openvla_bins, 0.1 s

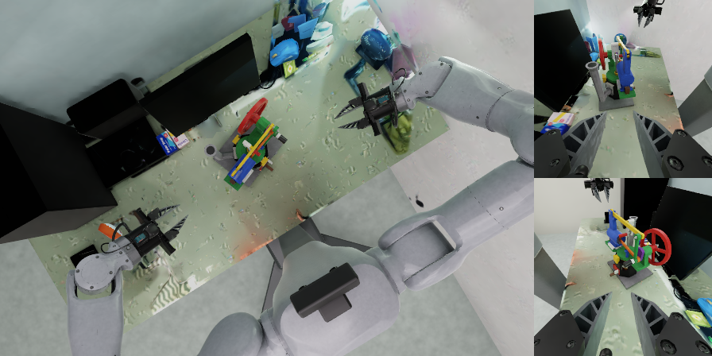R 200 -154 913, -78 28 55, -31 -95 4, 24. L -233 94 900, 61 -52 60, 67 74 -3, 34. Camera 1154, 0 -4 -100

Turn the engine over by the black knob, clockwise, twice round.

done
